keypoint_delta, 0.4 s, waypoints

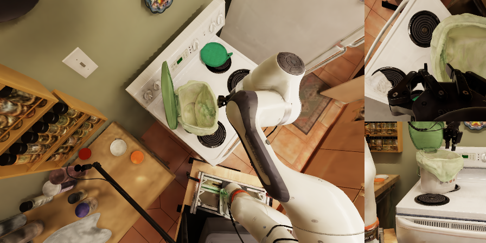R 203 624 189, -14 99 -1, -99 -14 2, 50. Camera 897, 0 98 18, 100 0 0

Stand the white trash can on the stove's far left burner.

R481561528493502499485494492
